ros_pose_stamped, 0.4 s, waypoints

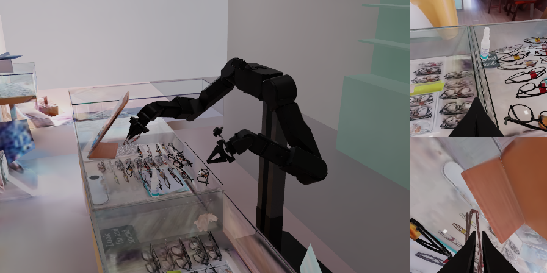R 670 -293 282, 67 -9 -74, 53 -64 55, 8. L 480 293 351, 85 -18 -50, -20 -98 0, 0. Base. Camera 1082 1690 1010, -36 -87 -34, -92 39 0
right_pose: {position: {x: 0.6696, y: -0.2930, z: 0.2816}, orientation: {x: 0.853, y: 0.377, z: 0.308, w: 0.188}}
right_gripper: {position: 0.0083}
left_pose: {position: {x: 0.4798, y: 0.2934, z: 0.3515}, orientation: {x: 0.862, y: -0.088, z: 0.497, w: 0.052}}
left_gripper: {position: 0.0000}
base: {forward: 0.0000, left: 0.0000, turn_left: 0.000}

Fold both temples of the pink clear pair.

right_pose: {position: {x: 0.6785, y: -0.2964, z: 0.2629}, orientation: {x: 0.853, y: 0.377, z: 0.308, w: 0.188}}
right_gripper: {position: 0.0000}
left_pose: {position: {x: 0.4797, y: 0.2936, z: 0.3523}, orientation: {x: 0.863, y: -0.092, z: 0.495, w: 0.051}}
base: {forward: -0.0001, left: 0.0001, turn_left: 0.001}
